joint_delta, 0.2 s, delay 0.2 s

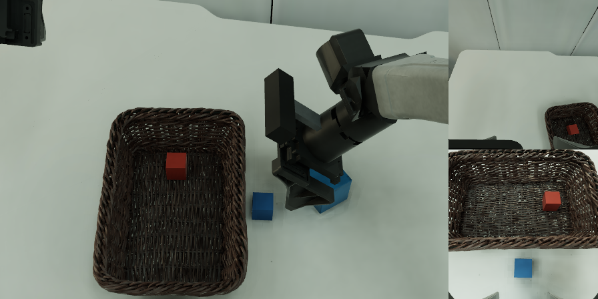R joints 28 117 75 -30 -37 -62, 332 -47 69, -6 64 -77, 99 10 0, 61. L joints 0 71 72 -41 1 0, 337 298 307, 76 -2 -64, -2 -100 1, 74. Camera -220 -23 860, 60 8 -79, 13 -99 0

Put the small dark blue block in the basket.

R534540481587515549499
